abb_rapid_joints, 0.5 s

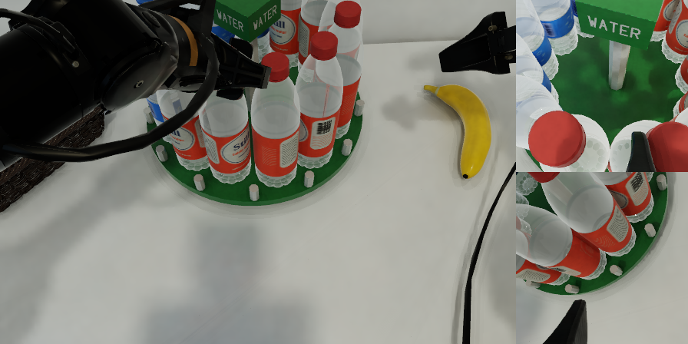R joints -13 84 -69 43 67 -46, 349 -224 251, 43 52 -73, 43 -83 -34, 100. L joints -45 85 -75 23 44 -32, 338 60 261, 64 -25 -72, -36 -93 -1, 47. Camera -8 10 587, 54 3 -84, -1 -100 -4
T_ROB_R: MoveAbsJ [-12.6,83.7,-69.2,42.6,67.1,-45.8], vmax, fine, tool0;
T_ROB_R: g_MoveTo 99.8;
T_ROB_L: MoveAbsJ [-45.3,85.4,-74.5,23.1,44.4,-31.8], vmax, fine, tool0;
T_ROB_L: g_MoveTo 46.7;

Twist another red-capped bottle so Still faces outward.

T_ROB_L: MoveAbsJ [-45.2,87.0,-75.7,24.7,46.0,-33.8], vmax, fine, tool0;
T_ROB_L: g_MoveTo 19.6;
